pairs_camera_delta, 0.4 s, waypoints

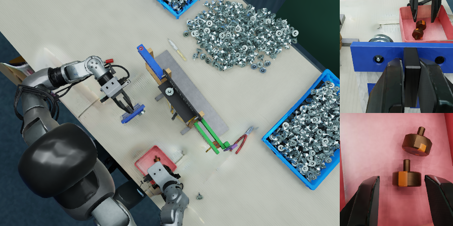R -35 200 961, -34 -33 88, 80 -59 9, 32. L -129 -12 877, 58 78 25, -79 61 -9, 10. Camera 1013, 0 -16 -99

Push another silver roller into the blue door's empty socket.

R: position x=+28 y=+6 z=-36 rotation rx=-8.6 ry=+1.0 rz=+6.1 grip=+6 | L: rotation rx=+0.0 ry=+0.0 rz=+0.1 grip=-10
